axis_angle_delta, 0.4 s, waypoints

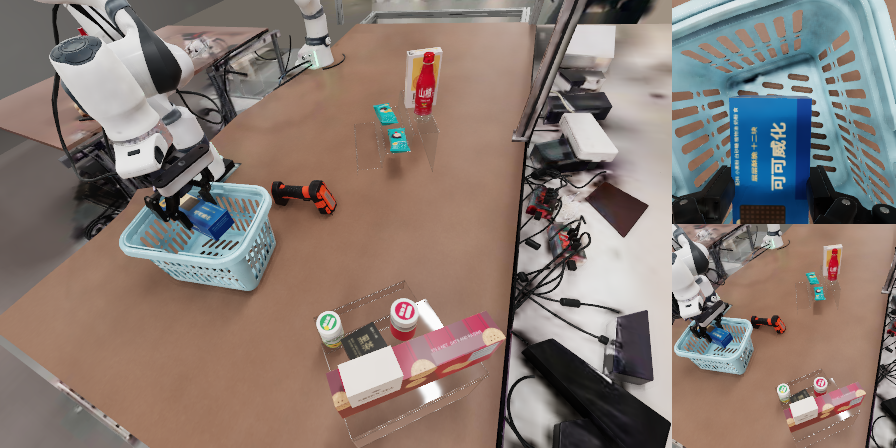R 299 -264 179, -1 3 -100, -11 -99 -3, 55. Camera 841 -541 643, -36 56 -75, 91 41 -13

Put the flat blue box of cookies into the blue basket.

position: 0.7 -1.7 -12.6; rotation: -0.93 -0.22 0.30 2.2; gripper: 1.5
